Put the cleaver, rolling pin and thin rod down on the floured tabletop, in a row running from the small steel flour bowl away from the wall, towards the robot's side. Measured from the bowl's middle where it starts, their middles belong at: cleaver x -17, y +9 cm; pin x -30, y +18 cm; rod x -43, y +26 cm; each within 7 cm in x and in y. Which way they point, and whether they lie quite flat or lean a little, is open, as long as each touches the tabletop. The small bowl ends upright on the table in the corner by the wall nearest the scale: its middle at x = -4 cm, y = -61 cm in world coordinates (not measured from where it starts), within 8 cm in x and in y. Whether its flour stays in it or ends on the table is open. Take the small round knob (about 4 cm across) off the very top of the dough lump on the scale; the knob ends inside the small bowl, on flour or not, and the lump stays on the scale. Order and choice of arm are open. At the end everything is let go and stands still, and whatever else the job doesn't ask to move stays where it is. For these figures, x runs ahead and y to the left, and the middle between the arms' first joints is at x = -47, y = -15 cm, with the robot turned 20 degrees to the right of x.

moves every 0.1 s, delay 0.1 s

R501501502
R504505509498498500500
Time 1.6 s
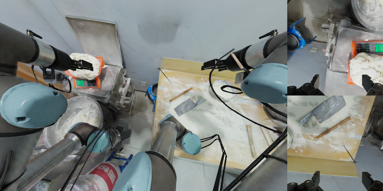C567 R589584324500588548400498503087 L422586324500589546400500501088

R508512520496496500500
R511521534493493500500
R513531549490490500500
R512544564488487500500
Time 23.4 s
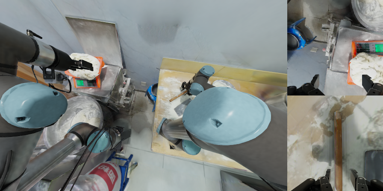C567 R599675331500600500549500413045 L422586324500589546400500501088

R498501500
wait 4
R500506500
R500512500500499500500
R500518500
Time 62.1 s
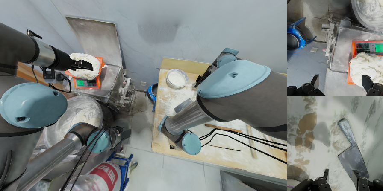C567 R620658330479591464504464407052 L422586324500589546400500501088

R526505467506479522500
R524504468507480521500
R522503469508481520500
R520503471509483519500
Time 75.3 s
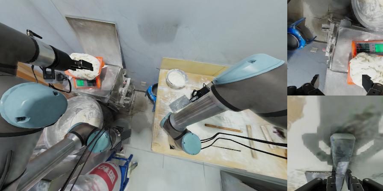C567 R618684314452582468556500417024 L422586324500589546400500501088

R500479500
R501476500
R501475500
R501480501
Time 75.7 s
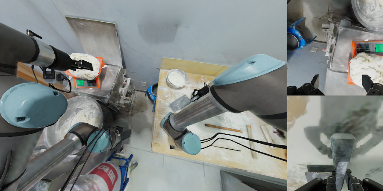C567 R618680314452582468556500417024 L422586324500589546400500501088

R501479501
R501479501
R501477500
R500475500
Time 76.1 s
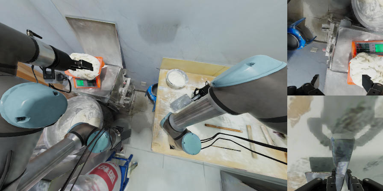C567 R618675314452582468556500417024 L422586324500589546400500501088

R500474500
R500479500
R501485501
R501491501
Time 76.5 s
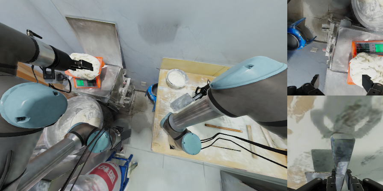C567 R618670314452582468556500417024 L422586324500589546400500501088

R501494501
R501497501
R500497500
R500498500
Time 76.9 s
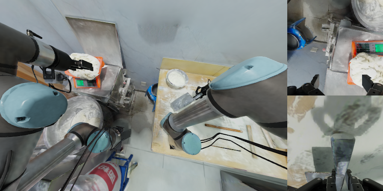C567 R618668314452582468556500417024 L422586324500589546400500501088

hold
R509499500500502500490
R533499498500508500490
R569498491500517500490
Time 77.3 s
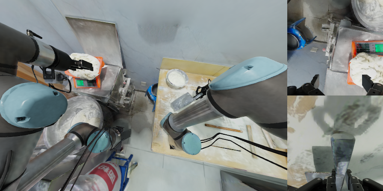C567 R618668314452582468555500417024 L422586324500589546400500501088

R608498479500528500490
R642498460500537500490
R619499463500531500490
R631500444500535500490
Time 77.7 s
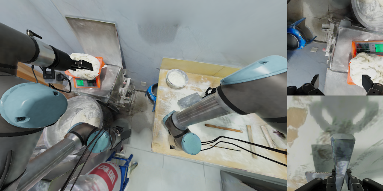C567 R641667310447582478538500407024 L422586324500589546400500501088

R594501454500526501490
R606502436500530501490
R608503422500531501490
R586503434500525500490
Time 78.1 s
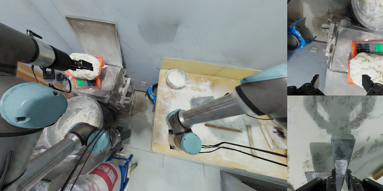C567 R668666298443582492513500401024 L422586324500589546400500501088

R580504430500524500490
R560504441500519500490
R542503457500514500490
R526503472500509501490
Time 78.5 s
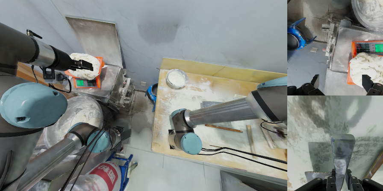C567 R688667282443582504493500400024 L422586324500589546400500501088

R514503484500505501490
R506502492
R503502496
R501502498
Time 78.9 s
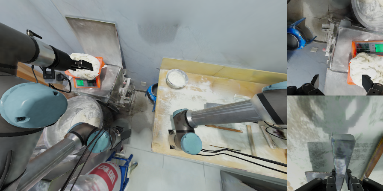C567 R693667277443582507487500401024 L422586324500589546400500501088

R500502499
hold
hold
R500507500
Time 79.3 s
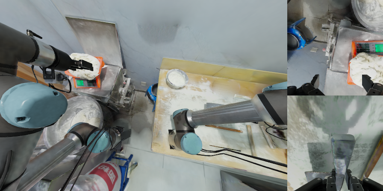C567 R693667276443582508487500401024 L422586324500589546400500501088

R500512501
R500518501
R499522501
R499522501
R499523500
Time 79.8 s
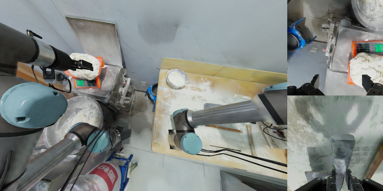C567 R693671276443582508487500401024 L422586324500589546400500501088

R499523500
R499524500
R499524500
R499523500
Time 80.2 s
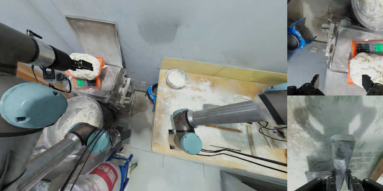C567 R693677276443582508487500401024 L422586324500589546400500501088

R499520500
R499517500
R499513500
R500510500
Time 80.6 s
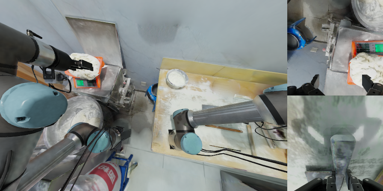C567 R693682276443582508487500401024 L422586324500589546400500501088

R500506501500500500520
R500504501500500500520
R500502501500500500520
R499501501500500499520
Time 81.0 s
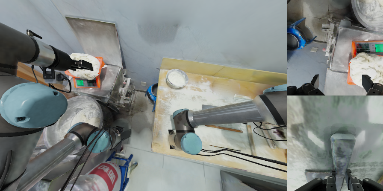C567 R693683276443582508486500401026 L422586324500589546400500501088

R499501500500500499516
hold
hold
hold
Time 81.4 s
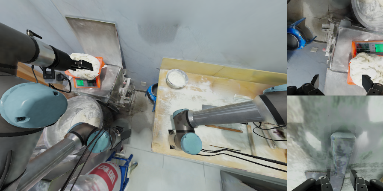C567 R693684277443582508486500401043 L422586324500589546400500501088

hold
hold
hold
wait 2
R500494500500500501522
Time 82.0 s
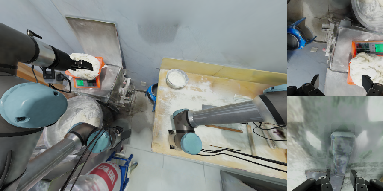C567 R693684277443582508486500401043 L422586324500589546400500501088

R500488500500500501522
R501482500500500500522
R501478500500500500522
R501476500500500500510
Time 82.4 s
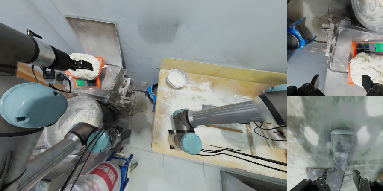C567 R693682277443582508486500401060 L422586324500589546400500501088

R501475500
R501475500
R501475500
R501479500
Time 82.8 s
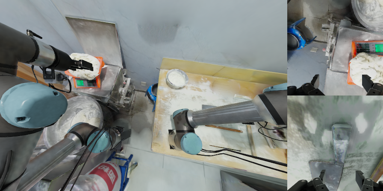C567 R693676277443582508486500401066 L422586324500589546400500501088

R500479500500500500522
R500479500500500500522
R500477500500500500522
R501476500500500500522
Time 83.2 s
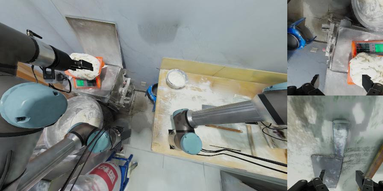C567 R693671277443582508486500401071 L422586324500589546400500501088

R501475500500500500510
R501475500
R501475500
R501475500
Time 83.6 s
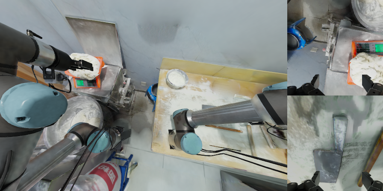C567 R693665277443582508486500401087 L422586324500589546400500501088

R500479500
R500485500
R500491500
R501495500
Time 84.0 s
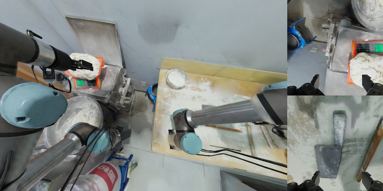C567 R693660277443582508486500401087 L422586324500589546400500501088

R501497500
hold
hold
hold
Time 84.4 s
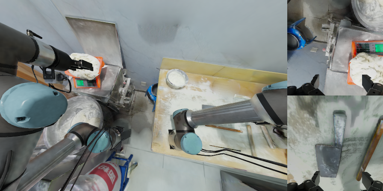C567 R693659277443582508486500401087 L422586324500589546400500501088

hold
L499499502
L495495509497499501500
L489490519494498502500
L481486532490497503500
L471484545487495503500
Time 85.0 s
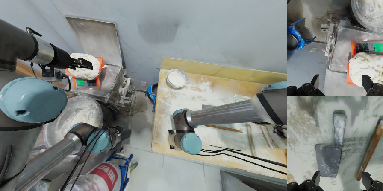C567 R693659277443582508486500401087 L421585326499590545400499500088

L460485558484494503500
L447490569481493502500
L434498576479493501500
L422508579478492499500
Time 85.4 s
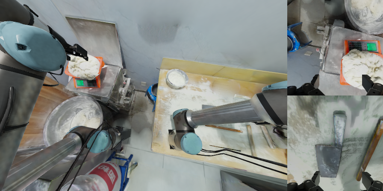C567 R693659277443582508486500401087 L412581339495594533400496496088

L412519578478492498500
L405529572479492496500
L404537563481493495500
L409540551483493494500
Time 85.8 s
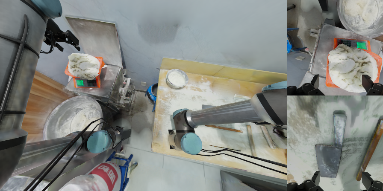C567 R693659277443582508486500401087 L393585357494599514401496490088

L420538539486494494500
L439531527490496495500
L459522516494497496500
L476513509497499498500
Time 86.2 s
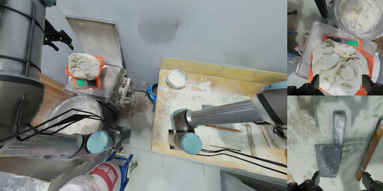C567 R693659277443582508486500401087 L372594369499600501401499485088

L488507504
L494503502
L497502501
hold
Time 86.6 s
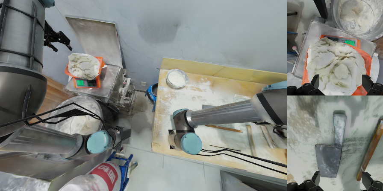C567 R693659277443582508486500401087 L369596369500600500401500485088

hold
hold
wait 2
L500505501500500500479
L499511501500500500479
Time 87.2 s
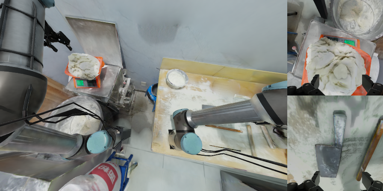C567 R693659277443582508486500401087 L368596370500600500401500485088

L499517501500500500479
L498522501
L498521501499500500495
L498522501
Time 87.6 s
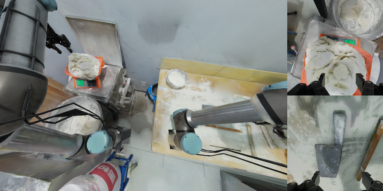C567 R693659277443582508486500401087 L368599370500600500401500485067

L498523501
L497524501
L497525501
L497523501
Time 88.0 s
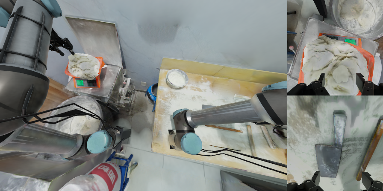C567 R693659277443582508486500401087 L368604371500600500401500485067

L498520501
L498516500
L498512500
L499510500
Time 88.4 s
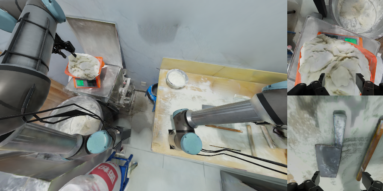C567 R693659277443582508486500401087 L367609371500600500401500485067

L499507499500500500460
L499505499500500500460
L500503499500500500460
L500502499
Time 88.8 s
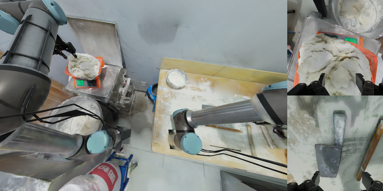C567 R693659277443582508486500401087 L367611371500600500401500485059

L500501499500500500460
L499501499500500500464
L499501499500499500467
L499501499500499500467
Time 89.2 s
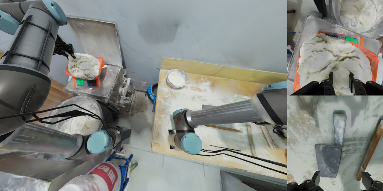C567 R693659277443582508486500401087 L367611371500600500401500485033

L499501499499499500467
hold
hold
hold
hold
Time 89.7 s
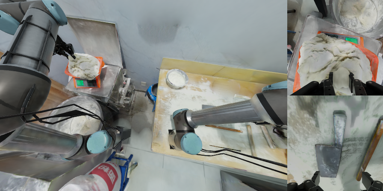C567 R693659277443582508486500401087 L367611371500600500401500484033

L499499499
L499497499
L499491499
L499486499
L501484494503501501490
L503484489505502502490
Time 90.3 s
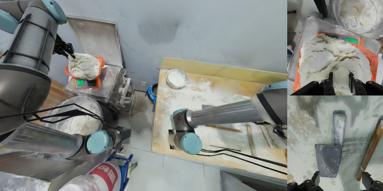C567 R693659277443582508486500401087 L367610371501600500401501484033

L505485485507502503490
L507487482509503503490
L507489485508503502490
L508490485508503502490
